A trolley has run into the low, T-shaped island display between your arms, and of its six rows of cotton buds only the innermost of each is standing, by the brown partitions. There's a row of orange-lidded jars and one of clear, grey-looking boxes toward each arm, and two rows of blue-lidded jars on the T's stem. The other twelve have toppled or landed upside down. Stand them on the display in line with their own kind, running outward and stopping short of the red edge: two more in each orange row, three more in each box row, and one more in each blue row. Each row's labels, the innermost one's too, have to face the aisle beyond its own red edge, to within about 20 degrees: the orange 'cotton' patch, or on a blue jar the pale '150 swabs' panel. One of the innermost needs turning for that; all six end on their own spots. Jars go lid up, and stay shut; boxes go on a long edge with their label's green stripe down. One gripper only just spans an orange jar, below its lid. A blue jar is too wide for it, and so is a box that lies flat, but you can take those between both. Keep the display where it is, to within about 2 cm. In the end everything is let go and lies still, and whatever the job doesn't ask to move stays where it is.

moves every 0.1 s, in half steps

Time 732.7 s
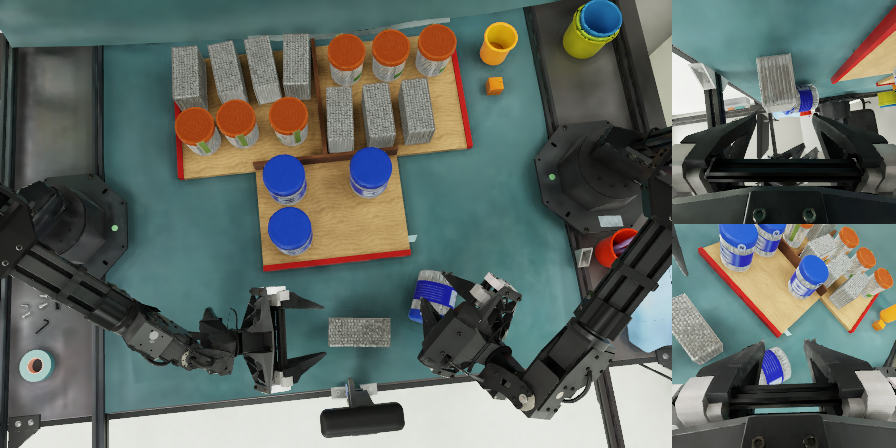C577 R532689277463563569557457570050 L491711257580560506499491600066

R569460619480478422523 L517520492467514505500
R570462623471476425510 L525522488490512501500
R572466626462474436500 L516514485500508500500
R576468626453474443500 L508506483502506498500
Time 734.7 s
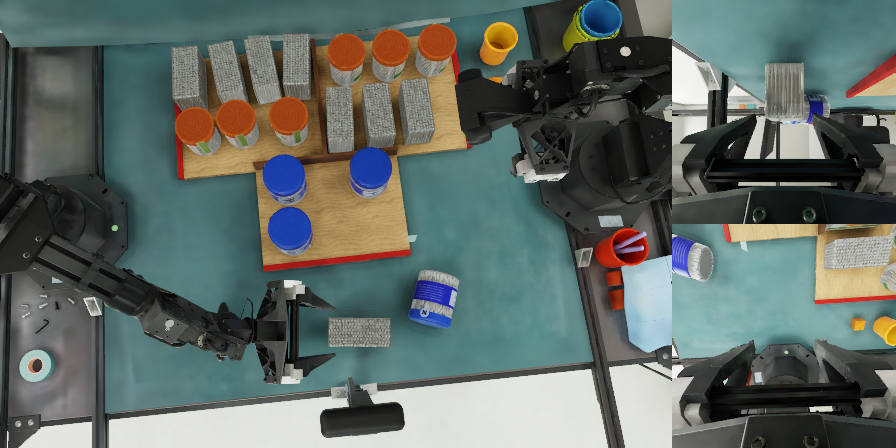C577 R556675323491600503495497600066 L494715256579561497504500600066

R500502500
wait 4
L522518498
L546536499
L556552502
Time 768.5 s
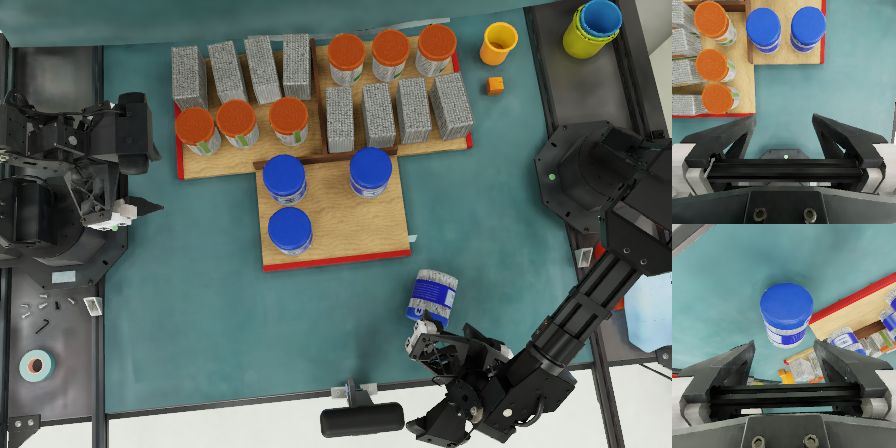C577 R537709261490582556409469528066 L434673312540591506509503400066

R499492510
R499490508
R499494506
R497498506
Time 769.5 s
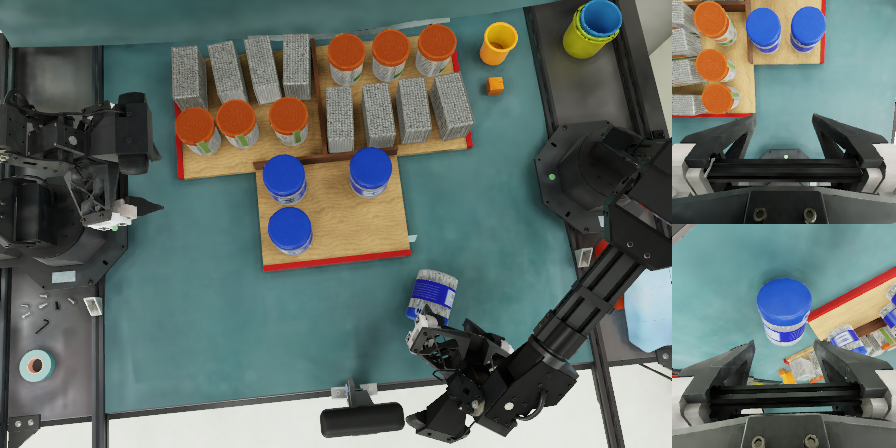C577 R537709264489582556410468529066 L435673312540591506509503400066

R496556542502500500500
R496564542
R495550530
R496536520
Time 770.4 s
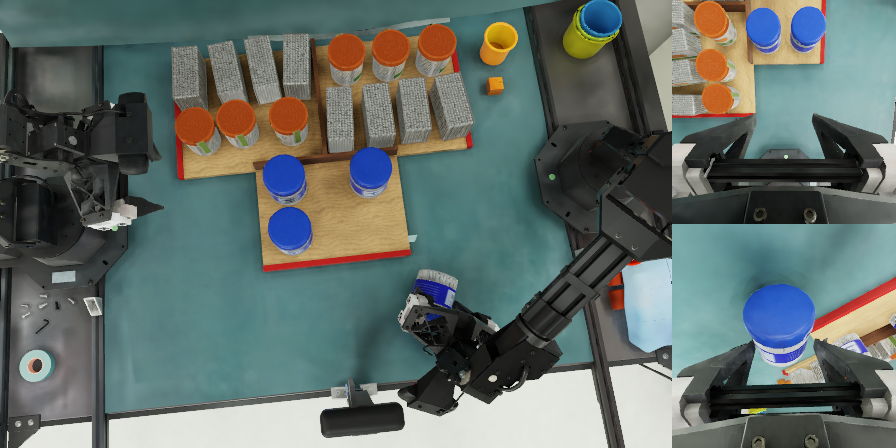C577 R535718270488583555410467530066 L435673312540591506509503400066

R504514502
R502512502
R502508500
R502504500
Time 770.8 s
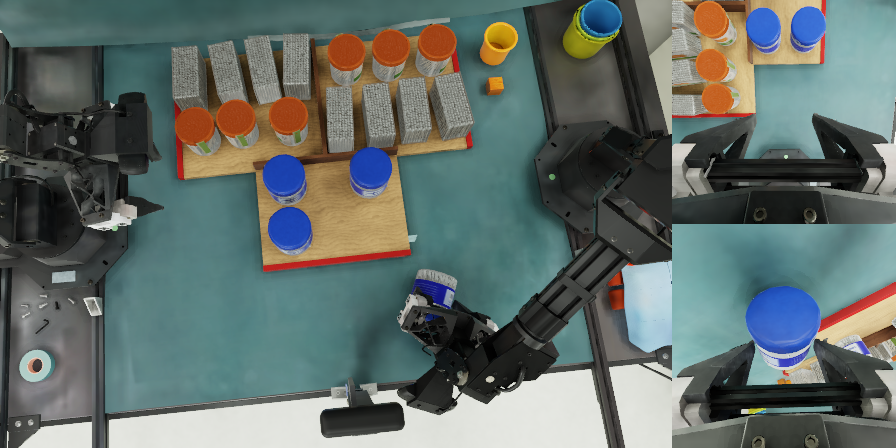C577 R535719271489582556410468529066 L435673312540591506509503400066

hold
hold
hold
R502502500500500502472
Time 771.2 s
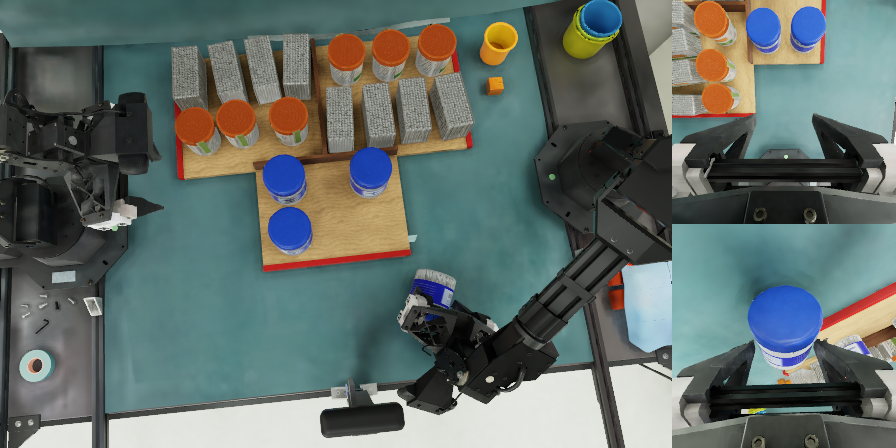C577 R535719271488582556410467529065 L435673312540591506509503400066

R502502500500500502472
R502500500500500500476
R500500498498500500476
R502500500498500500476
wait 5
R496468496496498502490
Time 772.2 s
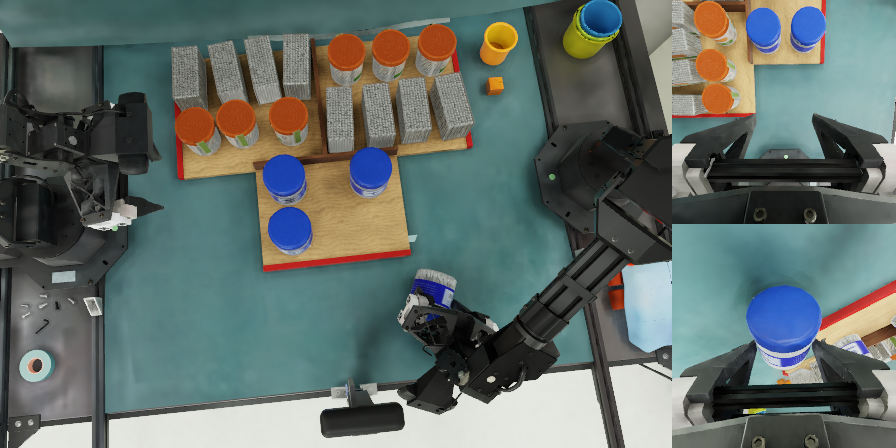C577 R535719271488582556410467529063 L435673312540591506509503400066

R493438491492498503490
R494426497472484495490
R494424503453472491490
R491440509439466488490
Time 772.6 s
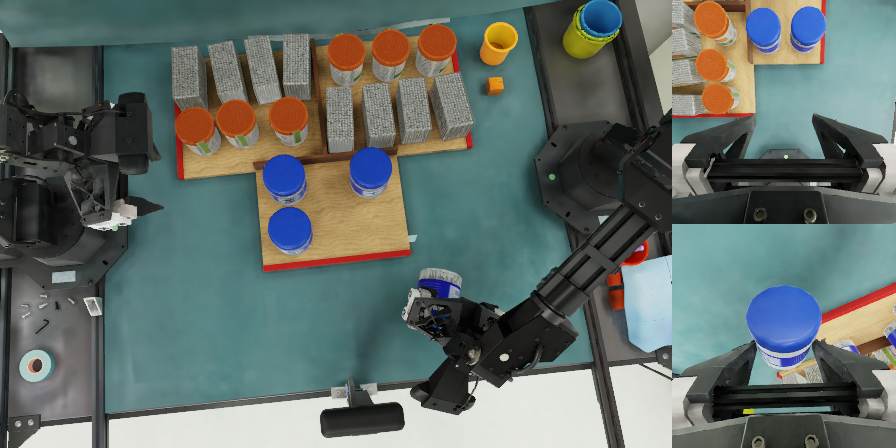C577 R536710271488591539405478522063 L435673312540591506509503400066

R491454511433464487490
R489468507431464487490
R490474503433464487490
R488480501435466488490
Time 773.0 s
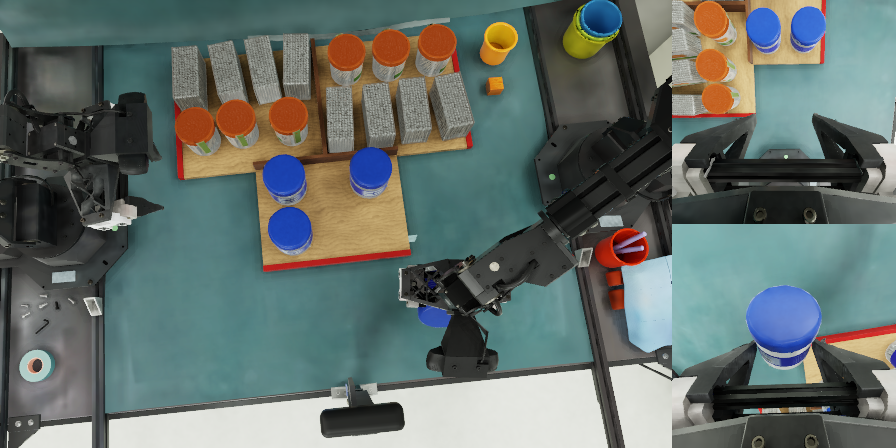C577 R536705273495600499400495503063 L435673312540591506509503400066

R490484497439468488490
R490496497441470486490
R492504497441472482490
R486506495437470482490
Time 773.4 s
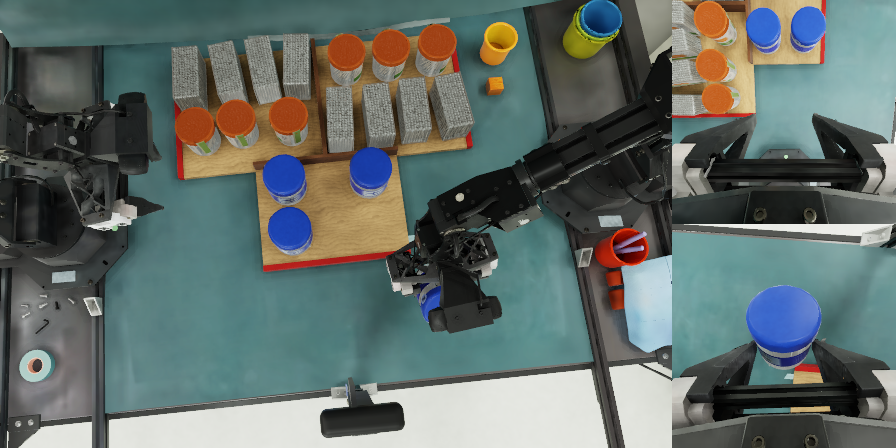C577 R535704275509593464402502480063 L435673312540591506509503400066

R484506494435468482490
R487514491434466479490
R483516488432464481490
R485524488435466482490
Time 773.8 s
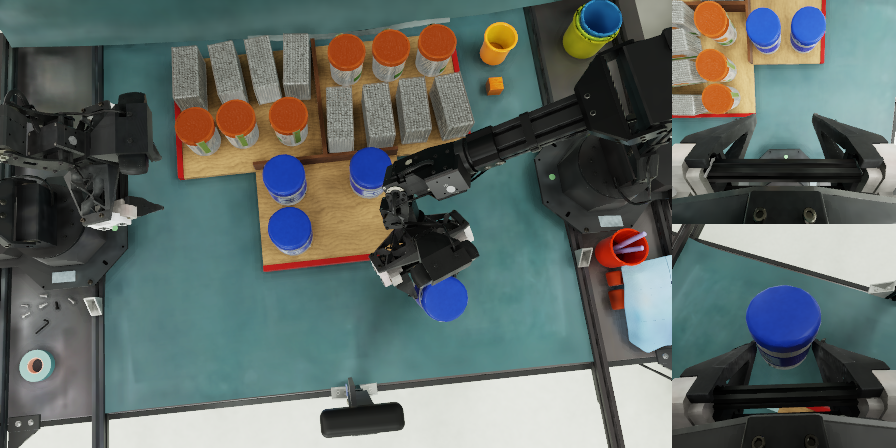C577 R534708276533571437410502456062 L435673312540591506509503400066

R487530491441470482490
R487536491461480488490
R489542491475490493490
R491536493488496497490
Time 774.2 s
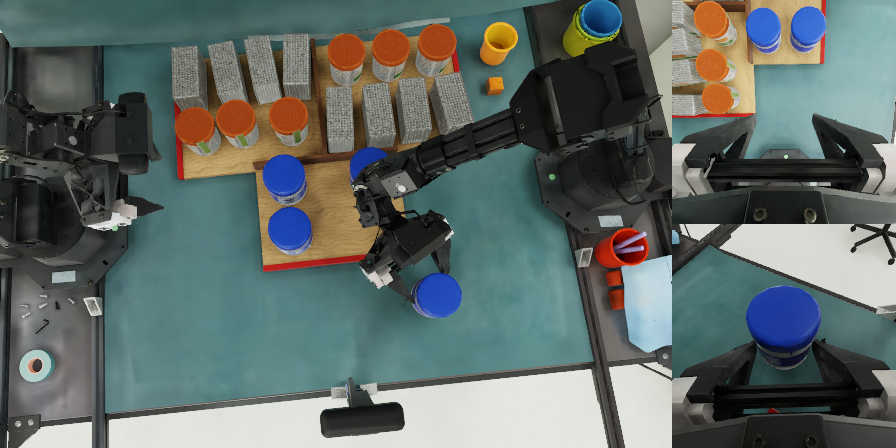C577 R534716276546553429416499445062 L435673312540591506509503400066

R494528495494498499490
R494514497
R496504498496502500490
R498500496
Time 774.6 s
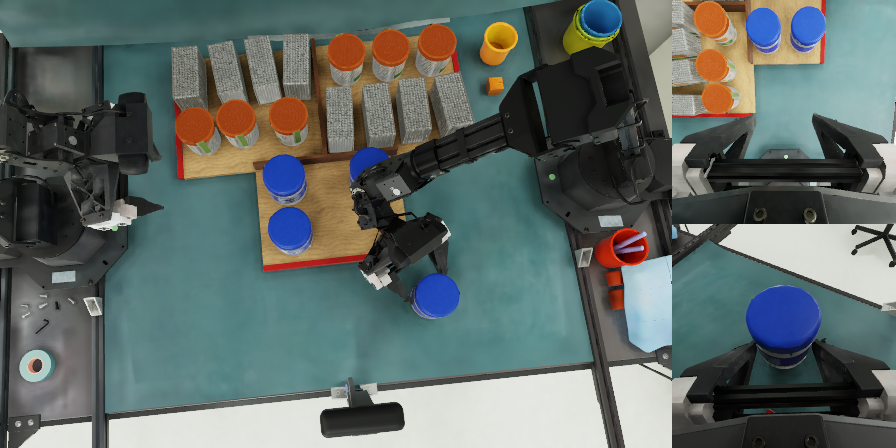C577 R533719276546552428417498445062 L435673312540591506509503400066

hold
hold
hold
hold
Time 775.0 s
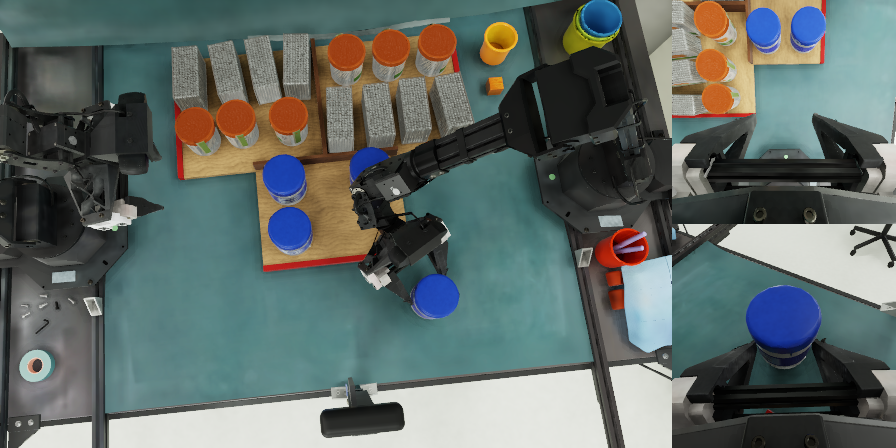C577 R533719276546552428416498446062 L435673312540591506509503400066

hold
hold
hold
hold
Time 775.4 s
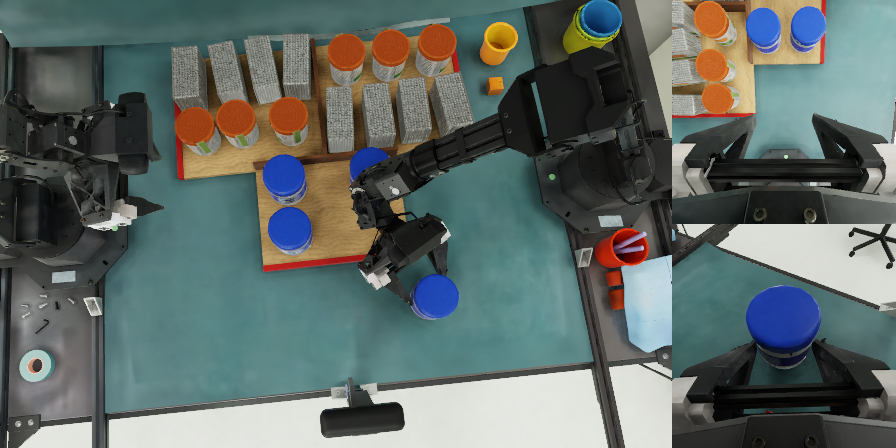C577 R533719275546551427416498446062 L435673312540591506509503400066

R500500500500498500514
R500500500500500500506
hold
hold
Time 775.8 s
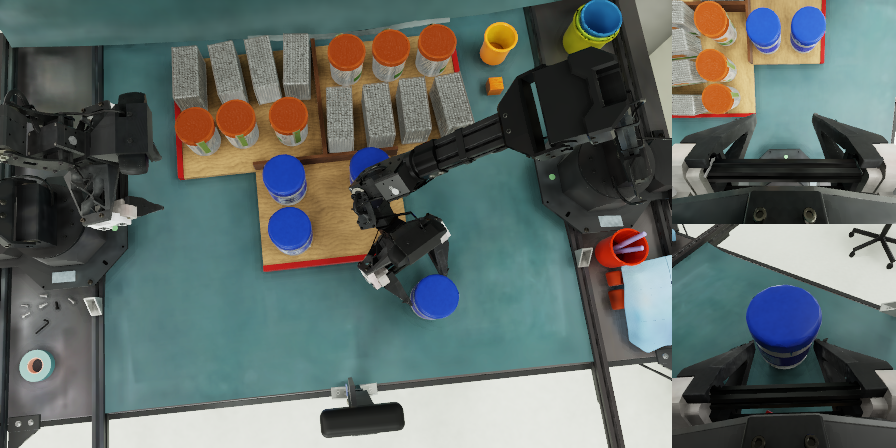C577 R533719275546551427416498446066 L435673312540591506509503400066

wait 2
R486488519
R472476537
R461444552513500511500
R456418556528502523500
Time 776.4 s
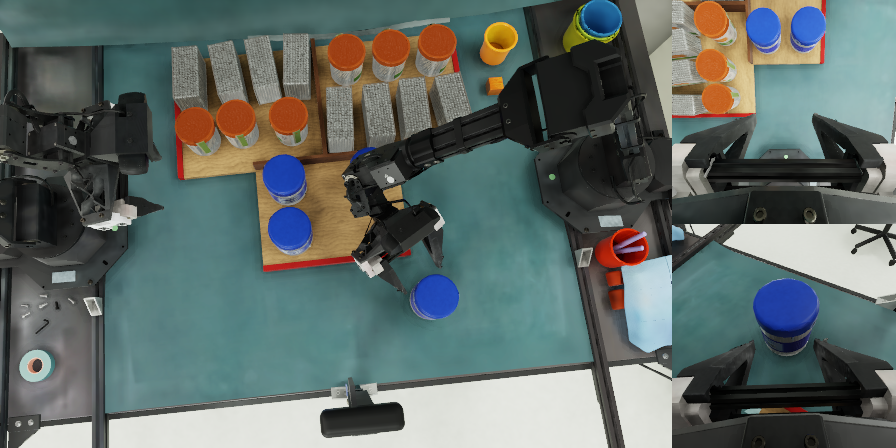C577 R530715281545555430416499445066 L435673312540591506509503400066

R484408521550500541500
R512412485567500551500
R535430453577496558500
R544446436581494558500
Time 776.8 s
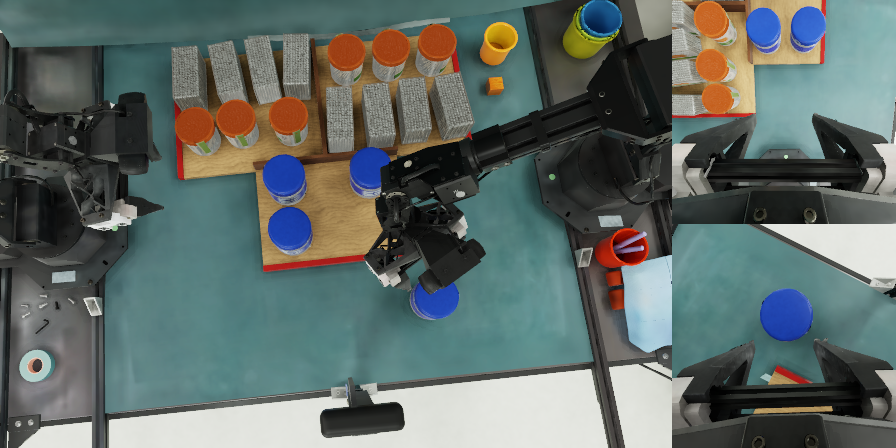C577 R533702278525588460416499446066 L435673312540591506509503400066

R541458434580494562500
R537466433578494562500
R537480433578492562500
R535488433580492562500
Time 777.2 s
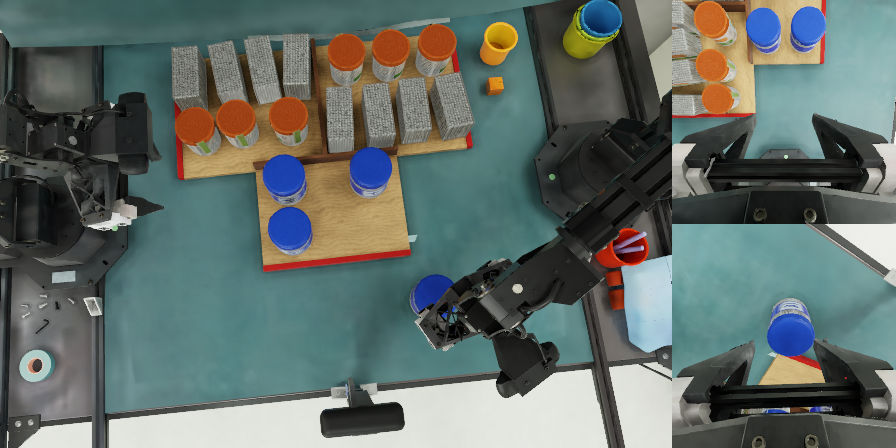C577 R543700266492599510417499445066 L435673312540591506509503400066

R526500436578492562500
R522512440578494560500
R508532461571494553500
R498546476562496548500
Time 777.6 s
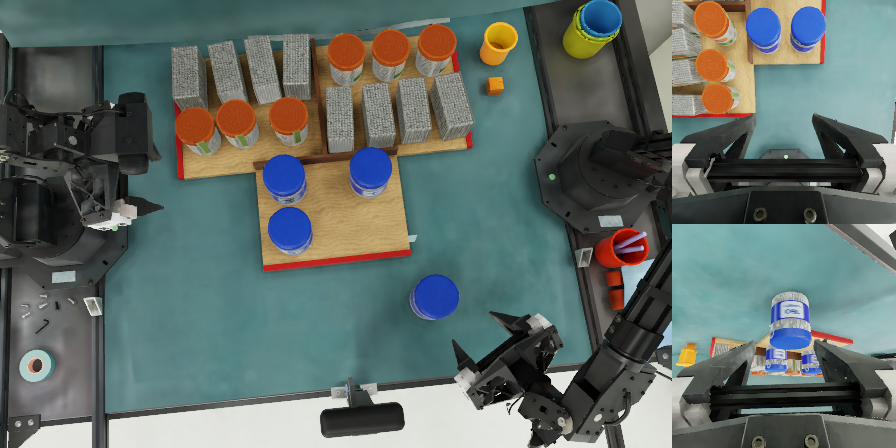C577 R549707257462577552418499442066 L435673312540591506509503400066

R482546500537496532500
R473540511515496516500
R475518510503498508500
R483506506
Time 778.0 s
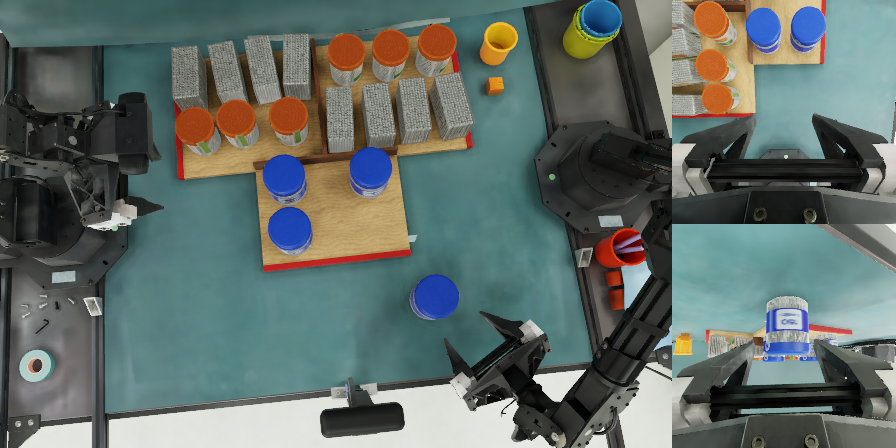C577 R547714258456567559419498441066 L435673312540591506509503400066

R488500503
R492500499
R492500501
R492498499
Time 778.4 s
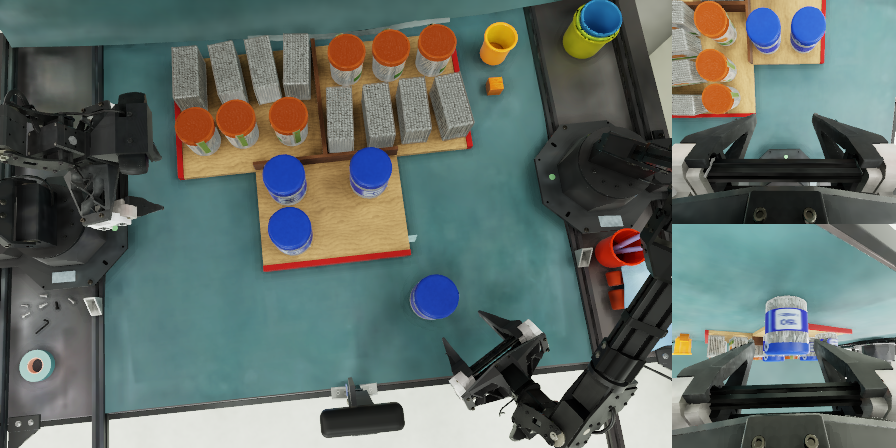C577 R546714258455567559419498441066 L435673312540591506509503400066

R492498499
R494498499
R498498500
hold
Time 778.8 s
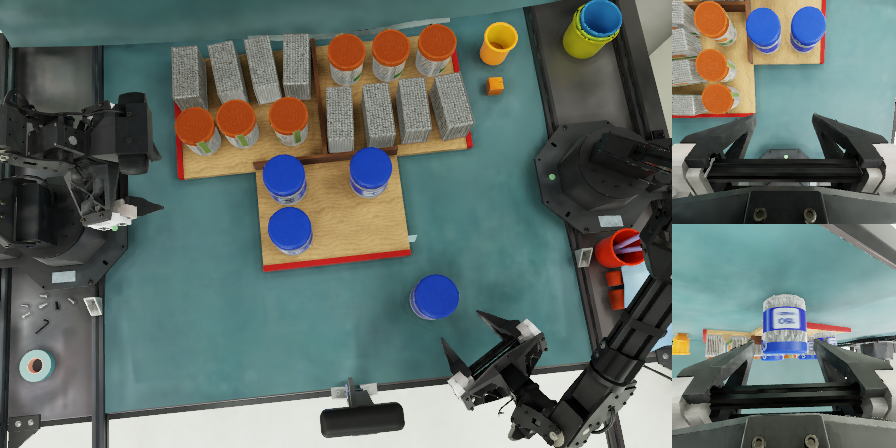C577 R546714258454566559419497441066 L435673312540591506509503400066

hold
R487518511498506500500
R476536524498510500500
R468544537500512498500
R468544543500510500500
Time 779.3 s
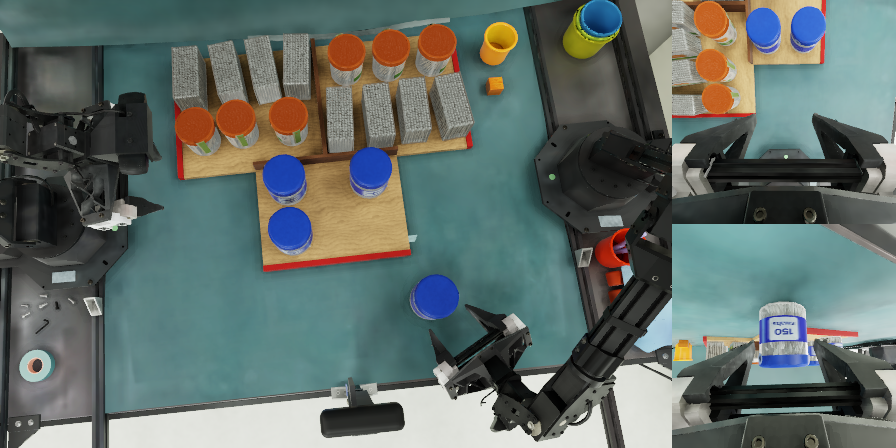C577 R541719262457567561416496445066 L435673312540591506509503400066

R474528538
R483516530
R492510515
R499508508
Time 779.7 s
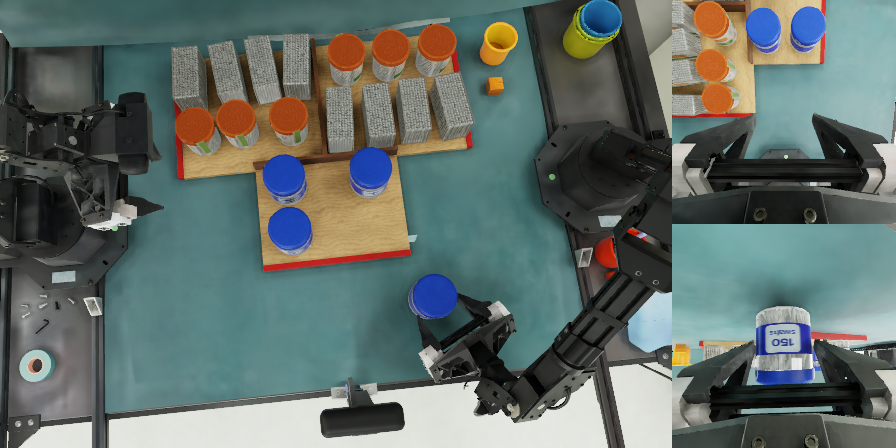C577 R538722267458567562415496447066 L435673312540591506509503400066

R502506502
hold
R504502502500500498472
R502500500500500498472
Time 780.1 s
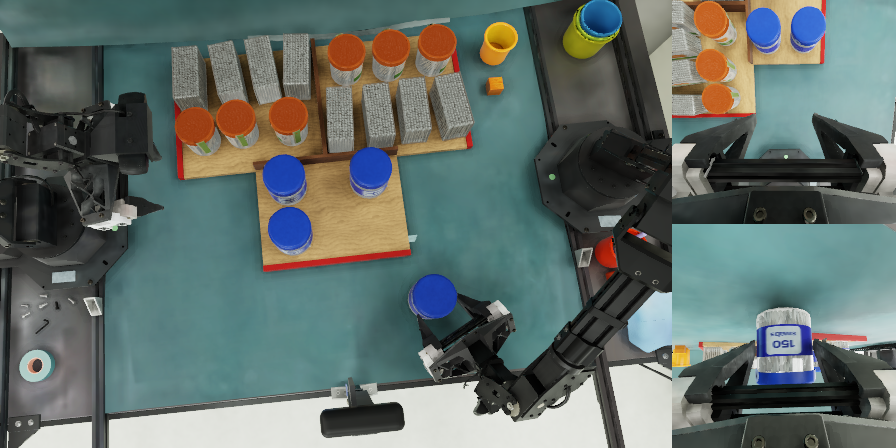C577 R538723267458567562416496447064 L435673312540591506509503400066

R502500500500500498475
R502500500500500500475
R502500500500500500475
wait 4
R498470496498500502490
R497442492496500502490
R481408508494508503490
